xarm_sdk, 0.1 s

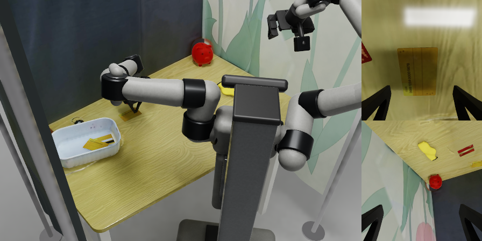R 309 -92 440, 47 17 -87, -34 94 1, 89. L 336 459 49, -1 -1 -100, -71 -71 1, 73. Base. Camera -796 81 1031, 73 11 -67, 15 -99 0
right.set_servo_cartesian([309.0, -92.0, 439.6, 179.4, 29.8, -160.5])
right.set_gripper_position(840)
left.set_servo_cartesian([336.4, 458.9, 49.3, 179.4, -0.1, -44.9])
left.set_gripper_position(687)
base.move(0.0, 0.0, 0.0)

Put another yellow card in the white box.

right.set_servo_cartesian([309.0, -92.0, 439.5, 179.3, 29.7, -160.6])
left.set_servo_cartesian([336.6, 463.4, 45.2, 180.0, 0.0, -44.3])
left.set_gripper_position(694)
base.move(-0.1, 0.0, 0.0)
